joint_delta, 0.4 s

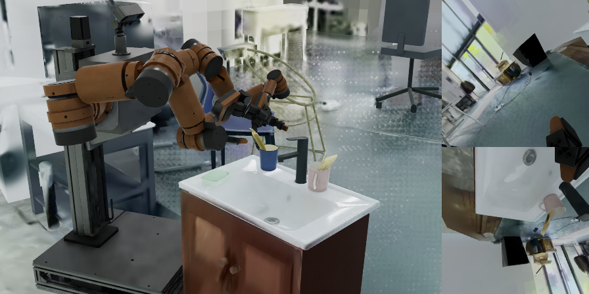R joints 11 68 113 84 -75 -76 -52, 459 -43 215, 75 9 -65, -45 -65 -61, 95, tips -96 -64 157, -135 -162 151, -112 -183 148, -37 -91 43, -19 -109 36. L joints -71 -53 -154 94 -110 -125 -18, 439 510 47, 94 0 -35, 1 -100 2, 151, tips -94 46 167, -183 208 115, -160 232 111, -37 91 42, -19 109 35. Camera 942 -1677 778, -32 88 -34, 94 34 0

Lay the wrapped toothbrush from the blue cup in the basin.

R481681538406629619391499t500500500i501501500m500500500r500500500l500500500 Li500500500m500500501r500500500l500500500
